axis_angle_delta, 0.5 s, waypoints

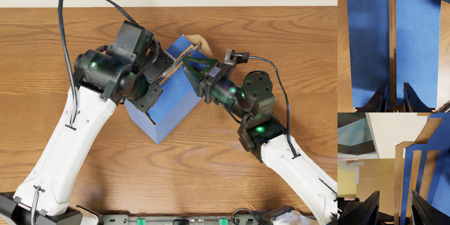R 376 -10 280, 66 75 -10, -6 -7 -100, 36. L 318 84 254, 26 -25 -93, -68 -73 0, 21. Camera 53 36 883, 32 0 -95, 0 -100 0

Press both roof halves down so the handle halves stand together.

right position: -0.1 -0.3 -1.3; rotation: -0.36 0.78 -0.51 1.6; gripper: 3.7
left position: 0.0 0.0 0.0; rotation: 0.01 0.30 0.95 0.1; gripper: 2.1
